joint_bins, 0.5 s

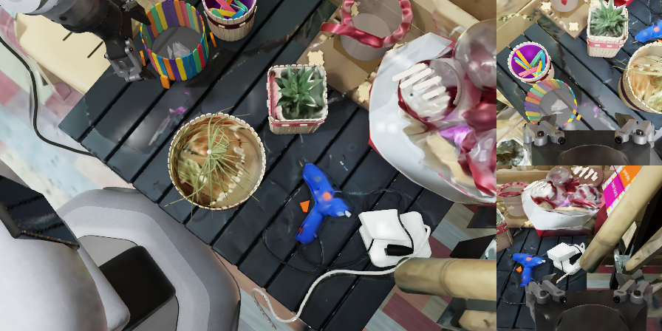R joints -118 52 43 113 31 -6 -12, 287 -332 198, 76 20 -62, 26 -96 0, 90. L joints -41 -27 125 -125 -98 15 -31, 309 228 212, 27 -17 -95, -52 -85 1, 89. Camera 204 -145 1115, 12 15 -98, 78 -62 0

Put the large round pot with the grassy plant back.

128 128 128 128 128 128 128 255 129 140 128 128 141 131 131 255
